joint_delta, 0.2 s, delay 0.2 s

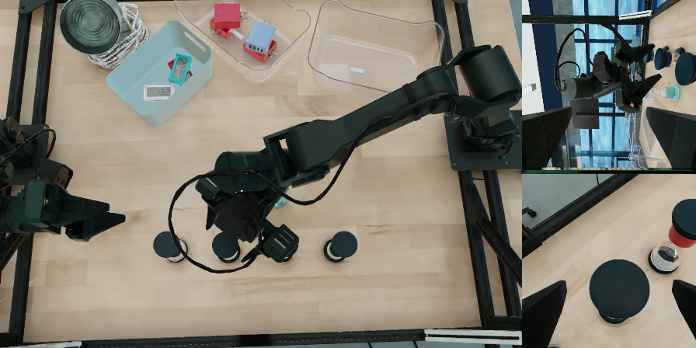R joints 17 120 87 -16 -21 -23, -200 41 112, -51 49 -70, 70 72 0, 79. L joints -64 72 10 63 -64 -90, -166 218 205, -3 -100 1, -1 -1 -100, 79. Camera -308 -4 909, 27 -2 -96, -4 -100 1

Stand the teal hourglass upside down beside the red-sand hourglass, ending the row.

R496485498485497495501
